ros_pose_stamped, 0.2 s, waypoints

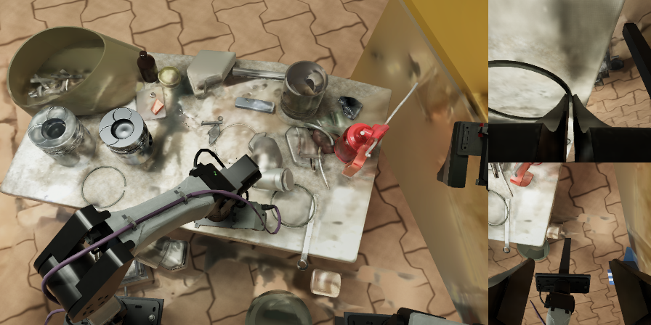R 274 -344 305, 44 3 -90, 2 -100 -3, 87. L 229 130 36, 0 0 -100, -100 4 0, 4. Camera 45 36 888, 36 1 -93, 7 -100 2
right_pose: {position: {x: 0.2738, y: -0.3439, z: 0.3048}, orientation: {x: -0.974, y: -0.007, z: -0.226, w: 0.016}}
right_gripper: {position: 0.0870}
left_pose: {position: {x: 0.2287, y: 0.1298, z: 0.0356}, orientation: {x: -0.692, y: 0.722, z: 0.002, w: 0.001}}
left_gripper: {position: 0.0040}

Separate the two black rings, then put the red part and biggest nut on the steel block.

right_pose: {position: {x: 0.2737, y: -0.3437, z: 0.3049}, orientation: {x: -0.974, y: -0.007, z: -0.226, w: 0.016}}
left_pose: {position: {x: 0.2194, y: 0.1218, z: 0.0234}, orientation: {x: -0.707, y: 0.707, z: 0.009, w: -0.001}}
left_gripper: {position: 0.0000}
